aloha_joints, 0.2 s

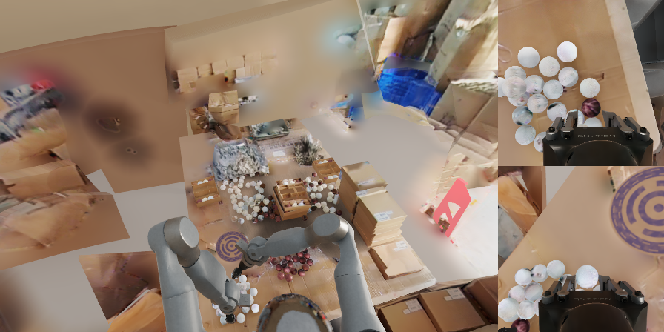R joints -154 -86 79 85 131 -27 10, 413 132 62, 0 40 -92, 73 -63 -27, 36. L joints 133 77 -49 -129 -88 24 -10, 234 152 67, 0 0 -100, -99 10 0, 41. Camera -51 68 1310, 70 -4 -71, -8 -100 -2
[2.322, 1.341, -0.856, -2.248, -1.536, 0.427, -0.168, 0.40, -2.685, -1.498, 1.386, 1.485, 2.284, -0.470, 0.176, 0.36]

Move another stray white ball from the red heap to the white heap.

[2.343, 1.327, -0.855, -2.243, -1.506, 0.435, -0.173, 0.40, -2.696, -1.502, 1.386, 1.481, 2.286, -0.463, 0.180, 0.25]
